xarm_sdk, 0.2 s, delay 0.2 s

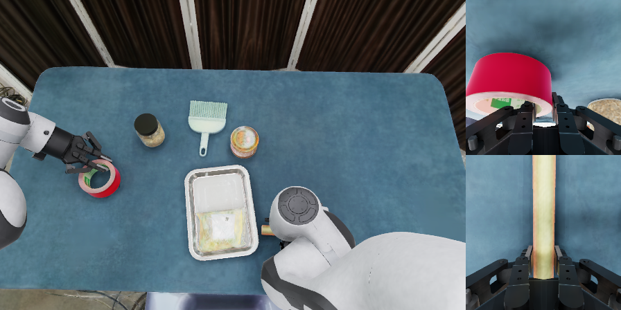R 338 -140 21, -1 -9 -100, -100 -2 1, 25. L 492 386 41, -15 -69 -71, 98 -17 -4, 18. Camera 230 -2 849, 36 2 -93, 7 -100 1
right.set_servo_cartesian([338.2, -139.9, 21.0, 179.6, -5.2, -89.0])
right.set_gripper_position(247)
left.set_servo_cartesian([492.2, 385.8, 41.2, -176.9, 44.5, 82.4])
left.set_gripper_position(180)

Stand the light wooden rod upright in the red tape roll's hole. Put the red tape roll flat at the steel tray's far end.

right.set_servo_cartesian([337.8, -137.0, 20.6, 180.0, -4.7, -90.6])
right.set_gripper_position(0)
left.set_servo_cartesian([501.8, 387.5, 34.5, -179.6, 44.8, 81.3])
left.set_gripper_position(4)
